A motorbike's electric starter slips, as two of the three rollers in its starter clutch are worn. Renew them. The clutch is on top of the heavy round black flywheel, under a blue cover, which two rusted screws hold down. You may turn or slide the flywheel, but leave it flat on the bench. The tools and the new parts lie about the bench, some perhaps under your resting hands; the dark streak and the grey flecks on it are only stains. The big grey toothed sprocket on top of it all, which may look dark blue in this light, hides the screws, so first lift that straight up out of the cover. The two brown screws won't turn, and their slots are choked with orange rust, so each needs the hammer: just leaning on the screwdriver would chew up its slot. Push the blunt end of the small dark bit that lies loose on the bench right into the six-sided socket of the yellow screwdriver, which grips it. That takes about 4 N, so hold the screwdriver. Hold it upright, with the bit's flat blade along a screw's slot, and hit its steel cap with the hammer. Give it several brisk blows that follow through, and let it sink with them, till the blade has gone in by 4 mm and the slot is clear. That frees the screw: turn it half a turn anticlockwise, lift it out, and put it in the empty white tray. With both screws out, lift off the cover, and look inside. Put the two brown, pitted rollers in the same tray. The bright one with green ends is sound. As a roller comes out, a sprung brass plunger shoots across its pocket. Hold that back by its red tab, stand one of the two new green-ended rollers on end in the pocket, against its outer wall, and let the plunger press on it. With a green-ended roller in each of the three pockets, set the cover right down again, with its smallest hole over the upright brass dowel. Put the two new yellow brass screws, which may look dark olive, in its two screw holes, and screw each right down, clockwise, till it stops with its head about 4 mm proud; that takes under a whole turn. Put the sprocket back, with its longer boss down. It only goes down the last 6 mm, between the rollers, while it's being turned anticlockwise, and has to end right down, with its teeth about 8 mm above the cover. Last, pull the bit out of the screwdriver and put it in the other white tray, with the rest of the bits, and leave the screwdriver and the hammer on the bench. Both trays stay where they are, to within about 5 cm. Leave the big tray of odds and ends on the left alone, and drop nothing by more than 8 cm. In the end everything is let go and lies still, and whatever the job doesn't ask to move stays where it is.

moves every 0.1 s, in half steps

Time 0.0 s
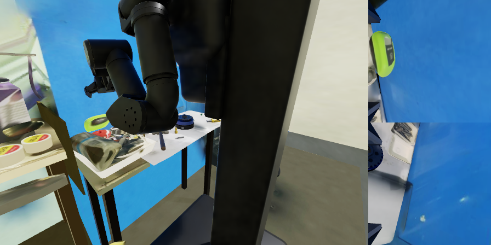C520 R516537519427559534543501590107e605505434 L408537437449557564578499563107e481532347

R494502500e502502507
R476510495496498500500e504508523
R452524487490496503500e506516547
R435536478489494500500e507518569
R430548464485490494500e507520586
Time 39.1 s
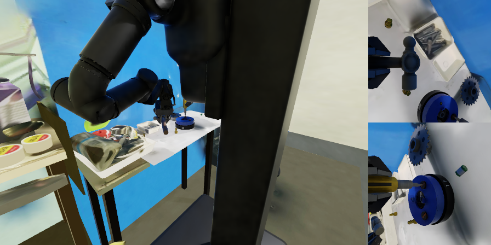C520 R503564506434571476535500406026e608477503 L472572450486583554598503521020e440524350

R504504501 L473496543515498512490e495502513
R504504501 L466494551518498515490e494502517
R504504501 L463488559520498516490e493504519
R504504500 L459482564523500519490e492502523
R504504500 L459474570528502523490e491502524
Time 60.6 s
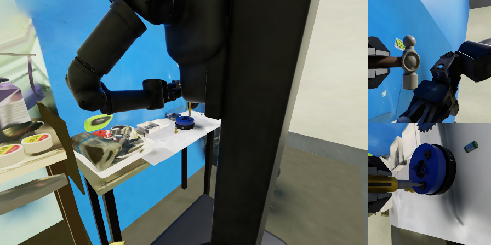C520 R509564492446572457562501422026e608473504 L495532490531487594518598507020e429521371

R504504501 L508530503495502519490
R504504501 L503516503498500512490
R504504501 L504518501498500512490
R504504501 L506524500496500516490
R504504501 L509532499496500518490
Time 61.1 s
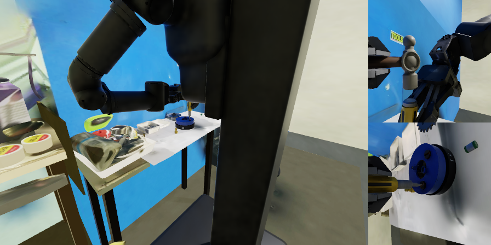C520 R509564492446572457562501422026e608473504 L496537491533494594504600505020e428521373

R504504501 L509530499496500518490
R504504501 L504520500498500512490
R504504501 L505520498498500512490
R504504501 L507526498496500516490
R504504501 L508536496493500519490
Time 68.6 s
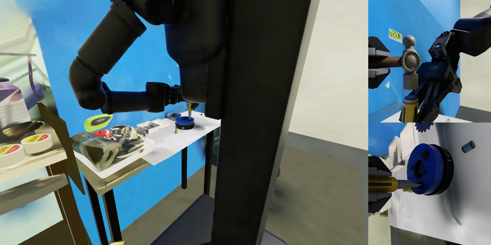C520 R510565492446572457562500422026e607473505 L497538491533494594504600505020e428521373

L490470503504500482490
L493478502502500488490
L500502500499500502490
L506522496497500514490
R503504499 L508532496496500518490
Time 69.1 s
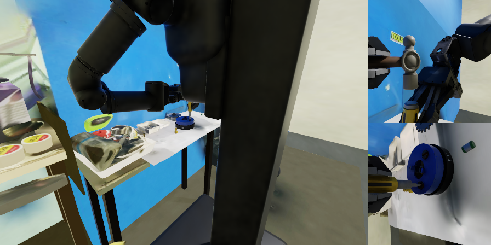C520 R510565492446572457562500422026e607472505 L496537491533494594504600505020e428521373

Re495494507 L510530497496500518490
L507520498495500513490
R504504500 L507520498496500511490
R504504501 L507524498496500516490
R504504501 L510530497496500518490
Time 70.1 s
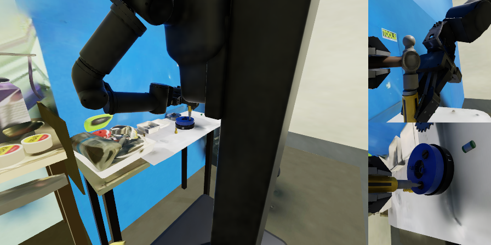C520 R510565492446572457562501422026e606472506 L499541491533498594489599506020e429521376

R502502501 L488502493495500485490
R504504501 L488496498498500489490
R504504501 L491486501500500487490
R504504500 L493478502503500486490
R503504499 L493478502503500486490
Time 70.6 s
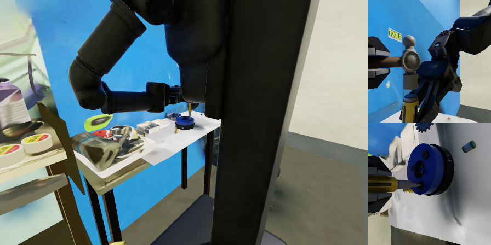C520 R510565492446572457562501422026e606472506 L497539491533495594503600504020e428521373

R502504501 L493480502502500488490
R504504501 L496480500502500490490
R504504500 L496482500502500490490
R504504500 L496486500501500492490
R504504501 L496488499503500492490
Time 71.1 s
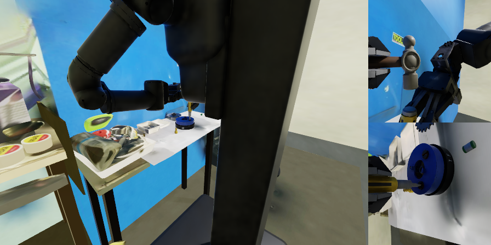C520 R509565492446572457562501422026e606472506 L495535491532491594511599506020e428520373

R504504501 L498488499503500492490
R504504500 L498490499500500494490
R504504500 L498488499500500494490
R504504501 L499488497501500492490
R504504501 L499490497503500492490
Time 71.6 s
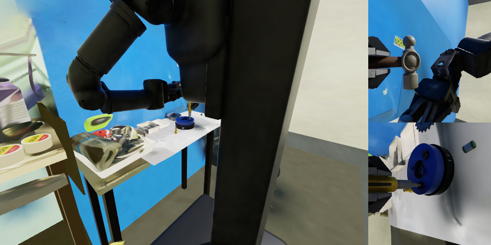C520 R509565492446572457562501422026e606472506 L495532491531487594517598507020e428521372

R504504500 L498490499502500494490
R504504500 L496490499500500494490
R504504501 L496488499500502494490
R504504501 L498488499501502492490
R504504500 L498488499503500492490
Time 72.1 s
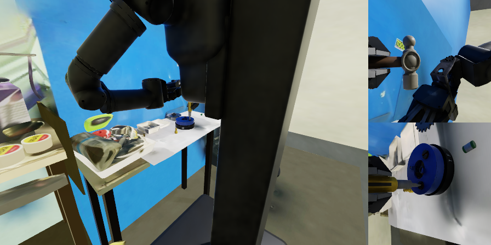C520 R509565492446572457562501422026e606472506 L494530491531485594522597508020e428520371

R504504500 L498490499502500494490
R504504501 L501494498
R504504501 L498494499
R504504500 L500498500
R504504500 L500498500
R504504501
R504504501
R504504500
R504504500
R504504501
R504504501
R504504500
R504504500
R504504501 L498500499499498497490e501500498
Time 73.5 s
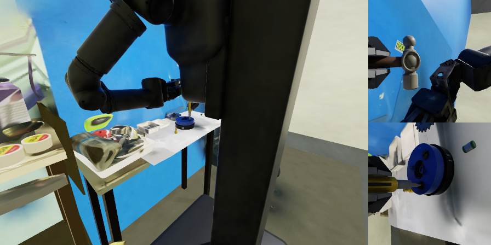C520 R509565492446572457562501422026e606472506 L494528491531484594525596509020e428521371

R504504501 L491502501498496495490e501502498
R504504500 L483504505497494490490e501502496
R504504500 L474506507495490485490e504502495
R504504501 L462510510492488480490e505504493
R504504501 L457512508490484475490e506504489
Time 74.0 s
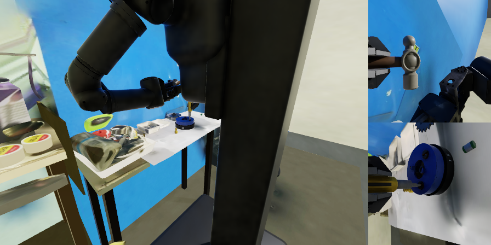C520 R509565492446572457562501422026e606472506 L488530493521485597537593506020e429521370

R504504500 L450518507489482472490e506504489
R504504500 L447524506488480470490e506504489
R504504501 L441530504484476469490e507504488
R504504501 L439538499483474466490e509504486
R504504500 L441544493483474464490e509504486
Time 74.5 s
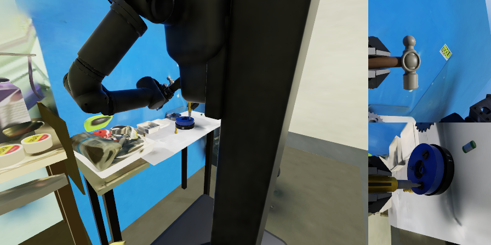C520 R509565492446572457562501422026e606472506 L473538494498496600563578504020e431522367

R504504500 L440554489479474465490e510504484
R504504501 L444562484477472464490e510504484
R504504501 L450566475475470463490e510504484
R504504500 L459570468474472465490e510504484
R504504500 L465572462474474467490e509504482
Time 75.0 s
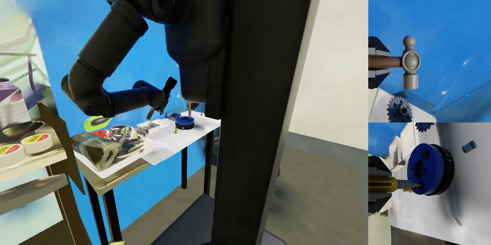C520 R509565492446572457562501422026e606472506 L460555488476523594584554508020e433523364

R504504501 L472576455472474466490e511504483
R504504501 L483574449470474466490e511504483
R504504500 L493570444469478467490e510502484
R504504500 L502564443471480470490e508502484
R504504501 L508562439470480472490e508502484
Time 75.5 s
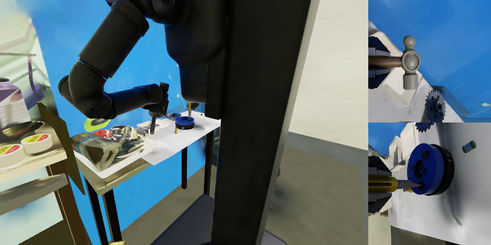C520 R509565492446572457562501422026e606472506 L458574474469556577594530516020e435524360

R504504501 L516554440472484473490e510502484
R504504500 L519546441473488475490e508502484
R504504500 L521540442474488478490e507500486
R504504501 L526534446476490478490e507500488
R504504501 L527528450479494482490e506500489
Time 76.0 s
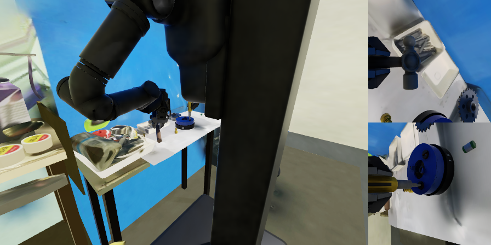C520 R509565492446572457562501422026e606472506 L464584459476578558597514521020e437524357

R504504500 L524520458483494483490e506500489
R504504500 L522516463484496486490e505500491
R504504501 L520512469487498489490e505500493
R504504501 L515508478490498492490e502500494
R504504500 L509506486495498496490e501500496
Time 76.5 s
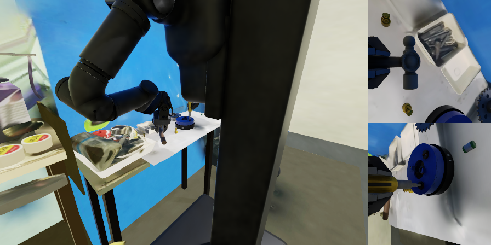C520 R509565492446572457562501422026e606472506 L468587452483586548597506523020e438524355

R504504500 L505502493e501500498
R504504501 L504502495
R504504501 L504504495
R504504500 L503504497
R504504500 L503504497
R504504501 L503504497
R504504501 L503504497
R504504500 L503504497
R504504500 L503502497
R504504501
R504504501
R504504500 L501530498
R504504500 L501556498
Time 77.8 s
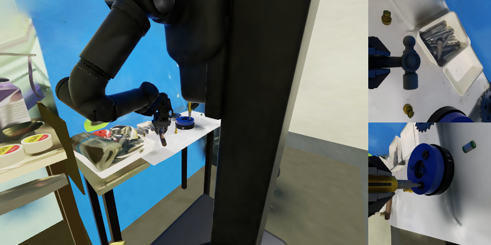C520 R509565492446572457562501422026e606472506 L468591451483586548597506524020e438524355

R504504501 L504546495
R504504501 L505518498498500499517
R504504500 L501502503500500500517
R504504500 L499500502500500500514
R504504501
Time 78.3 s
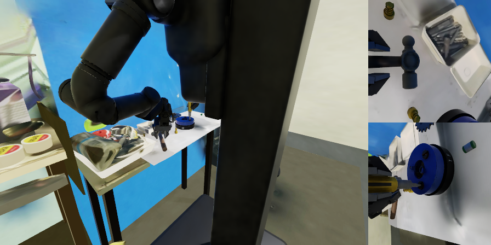C520 R509565492446572457562501422026e606472506 L469595451483586547597506524035e439525355

R504504501
R504504500
R504504500
R504504501 L500452500
R504504501 L500404500
R504504500 L497428508
R504504500 L496478505
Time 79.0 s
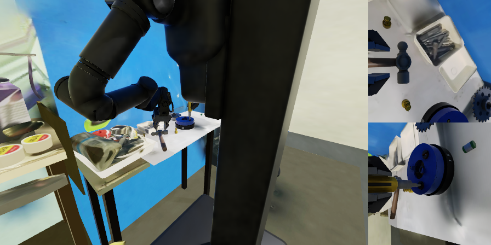C520 R509565492446572457562501422026e606472506 L469583451483586547597505524035e437524355

R504504501
R504504501
R504504500
R504504500
R504504501
R504504501
R504504500
R503484499
R501464498
R496436499
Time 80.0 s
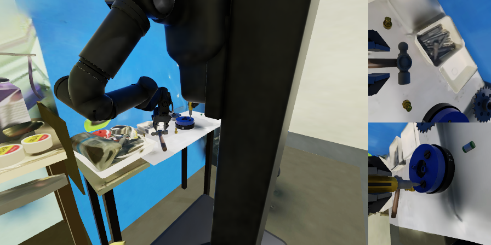C520 R511561492447573457562499422026e609472503 L469583451483587547597506524035e437524355

R496424500
R496450500478532485490
R496480500453564466490
R494492498447572459490
R490490503449570460490
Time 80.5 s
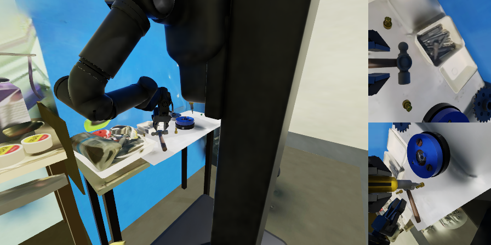C520 R511554492446573457524465410026e611475499 L469583451483587547597506524035e437524355

R492492505451564465490
R493494508470540478490
R493496506470542476490
R496496500475534482490
R499500504467544475490
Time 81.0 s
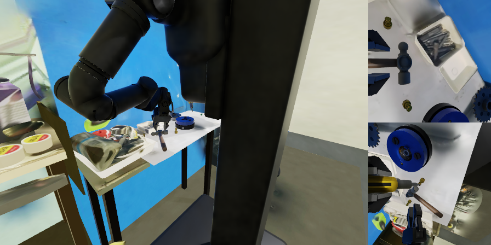C520 R510553492446572457469436430026e608478502 L469583451483587547597506524035e437524355

R497498501450564462490
R499502502444574456490
R504506501444576454490
R505506498442574455490
R506504496443574458490
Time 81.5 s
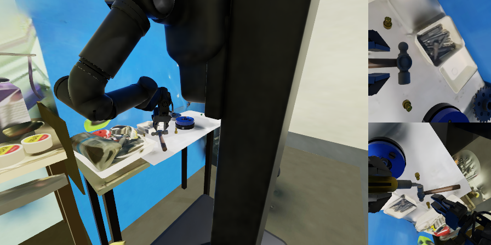C520 R509553493446572458419442504026e609476501 L469583451483587547597506524035e437524355

R504504495444574456490
R501498492443574458490
R500496494445572458490
R500496496445574458490
R497494497445574458490
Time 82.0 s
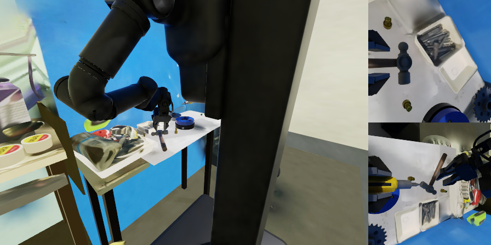C520 R510554493446572457437498577026e614477493 L469583451483587547597506524035e437524355

R495494496445572458490
R494492500472540479490
R493492502495508496490
R496496500
R498496499
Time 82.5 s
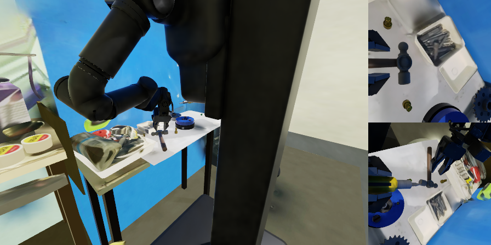C520 R510553493446572457458521588026e614480492 L469583451483587547597506524035e437524355

hold
hold
R499502504501502503490e501502496
R502510522502506505490e503504491
R509524544504510508490e506508485
R520538561504514508490e505512481
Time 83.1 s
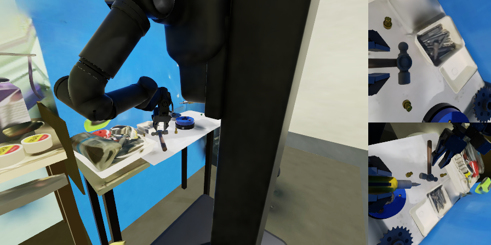C520 R511556499441571461461517591026e615481489 L469583451483587547597506524035e437524355

R533548572505518508490e507514475
R549558576507518509490e508516471
R567564572509518510490e508518467
R582570560510516508490e507518464
R593572543509514505490e506518466
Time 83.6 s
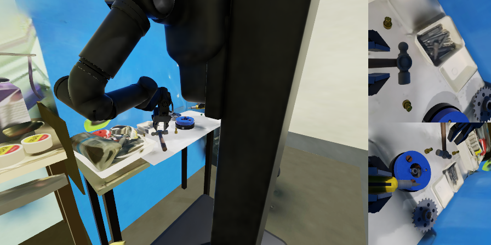C520 R526571516430567476473506596026e617485482 L469583451483587547597506524035e437524355

R597568525508510503490e504518465
R597562508506508500490e504518467
R591554497504506500490e502514471
R578544486504504501490e501512475
R559532485e501510481
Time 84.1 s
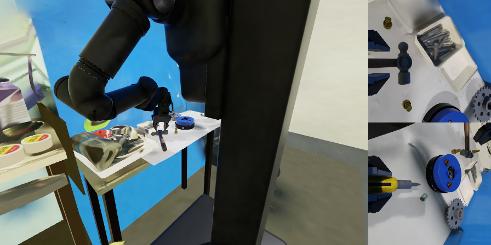C520 R548584516428567483476500597026e618488475 L469583451483587547597506524035e437524355

R534520489e500506487
R511506498e500502494
hold
hold
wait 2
R499510502
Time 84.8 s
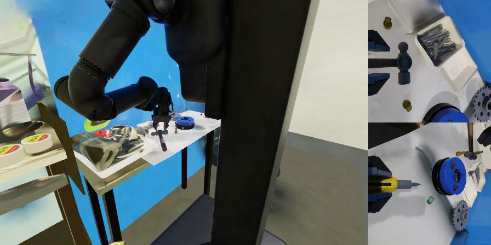C520 R551586515428567483477500597026e617490474 L469583451483587547597506524035e437524355

R500522500
R499528497
R499524497
R498518499
R501516498
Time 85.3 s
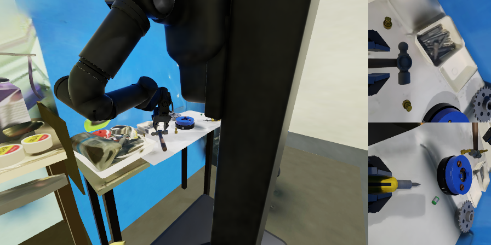C520 R551591516428567483477500597026e615494474 L469583451483587547597506524035e437524355

R501514498
R499510497501500498515
R499504497501500498515
R501502498500500500513
hold
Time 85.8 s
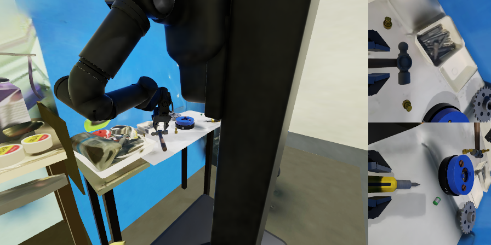C520 R551592516428568484477499597039e615494474 L469583451483587547597506524035e437524355

hold
hold
hold
R501474498
R501446498
R501456503501498498485
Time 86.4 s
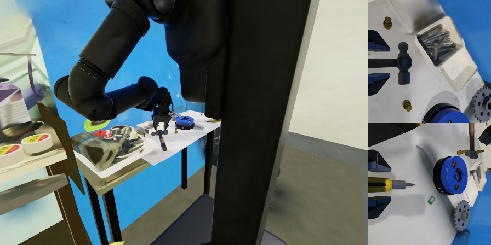C520 R551587515428567484478500597039e617491473 L469583451483587547597506524035e437524355

R502482501501498498485
R502494501500500500490
hold
hold
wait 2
R498498506e500498504
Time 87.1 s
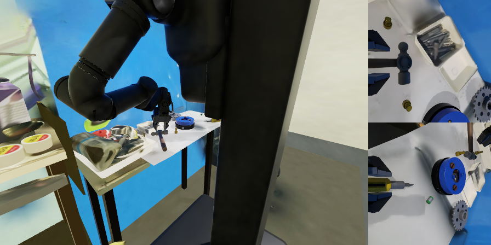C520 R551585515428568483477500597026e618488473 L469583451483587547597506524035e437524355

R489494519501500496500e500492517
R478488537504500495500e498484535
R464480553507498494500e493476553
R451478559508496490500e488468568
R435472561510494489500e480462582
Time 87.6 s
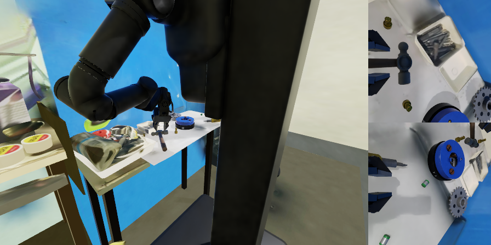C520 R545582525432572486478497597026e617484483 L469583451483587547597506524035e437524355

R421472554509492488500e471456591
R408474541507490486500e458454597
R399478525509486482500e446452601
R395482502509482480500e431450600
R398488477509480480500e417452597
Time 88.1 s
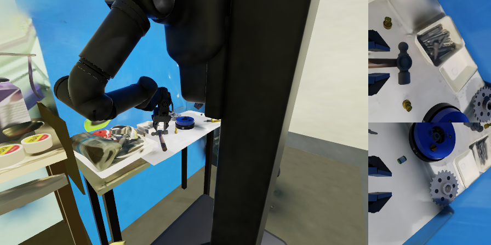C520 R519576535446583488468493594026e602471510 L469583451483587547597506524035e437524355

R405496452509478476500e405454591
R419504432510474474500e393460582
R434508412510468474500e384464572
R460510406513466471500e380468560
R475508401515464471500e376476546
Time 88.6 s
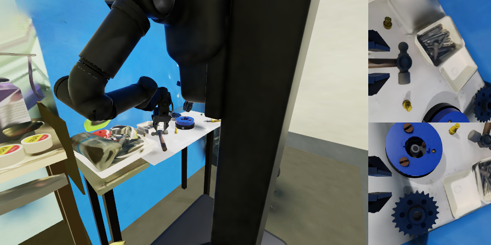C520 R503578517471595488445494584026e575461529 L469583451483587547597506524035e437524355

R492506399514462473500e377482534
R507504405513460475500e383486523
R518502417515462478500e391492513
R524498428513464481500e401496504
R526494441512466485500e415498499
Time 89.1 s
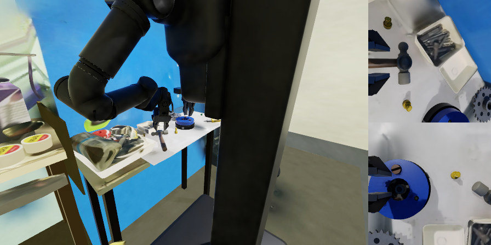C520 R506578497494600496421498562026e548458533 L469583451483587547597506524035e437524355

R522494457511472487500e431500496
R517496470508478490500e449502494
R509496482504486495500e472500496
R505498493e490498498
hold
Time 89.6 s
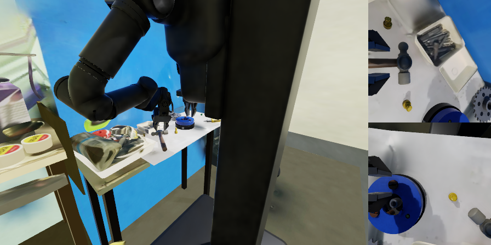C520 R509577492500600500414500551026e538459533 L469583451483587547597506524035e437524355

hold
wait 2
R499512497e494510500
R495534496e484528498
R493540495e482532496
R498524495e490518498
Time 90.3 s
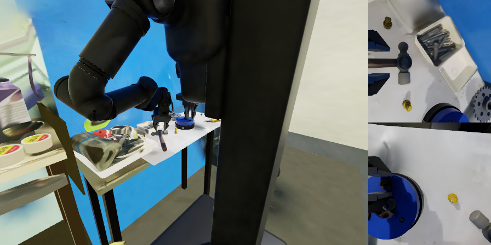C520 R509582491500600500414500551026e536463532 L469583451483587547597506524035e437524355

R499508497
hold
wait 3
R499502502
R499504502
R502506501
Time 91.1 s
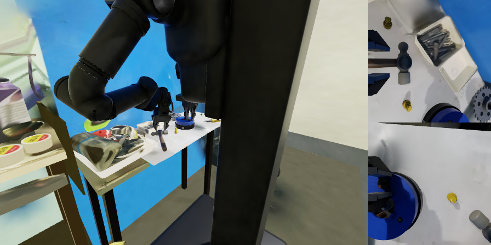C520 R508584491500600500414500551026e535464532 L469583451483587547597506524035e437524355

R503506499
R503504499
R502504501
R500500500
hold
R500498500
hold
R502498501
R504496501
R504496501500500500474
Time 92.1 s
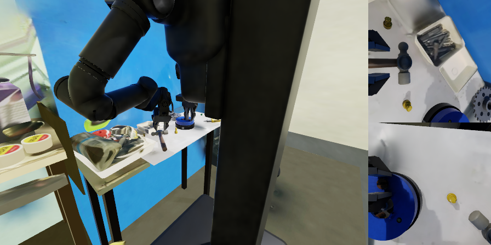C520 R508584491500600500414500550022e535464532 L469583451483587547597506524035e437524355

R504498501500500500474
R504500501500500500483
R504500501500500500483
R504500501500502500483
R504498501501454498490
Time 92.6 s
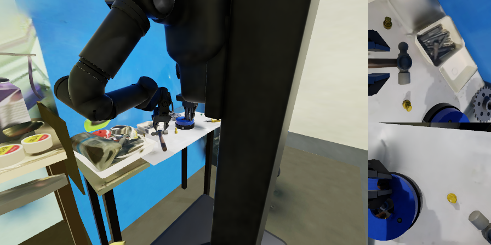C520 R508583491500600500410500544018e533462531 L469583451483587547597506524035e437524355

R502498501501406498490
R504496501501390498490
R505496504500390500490
R506496507501390498490
R507496509503390497490
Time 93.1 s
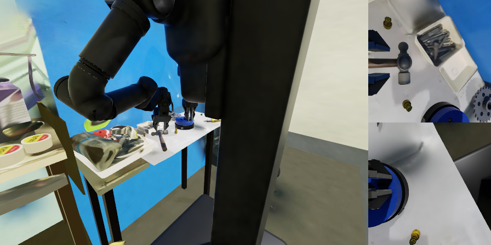C520 R508583490499600499409499459018e511449522 L469583451483587547597506524035e437524355

R507496511503390499490e420472434
R505496508503390499490e435482438
R505498508503392499490
R504498508503392499490
R504498508503392499490e502496501
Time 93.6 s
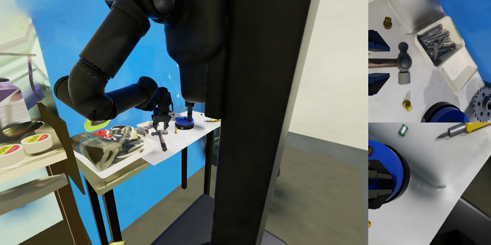C520 R509582490500600500501500400018e495444507 L469583451483587547597506524035e437524355

R502498507502394501490e508496507
R500498504500396500490
R501498503501394498490
R501498503503392499490e501500503
R502498501500394500490e506502507
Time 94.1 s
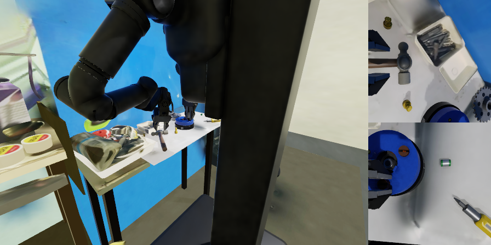C520 R508582491500600500586500449018e495444507 L469583451483587547597506524035e437524355

R503498499500442500490
R504498500501488498490
R504498500
R504500500
R504500500
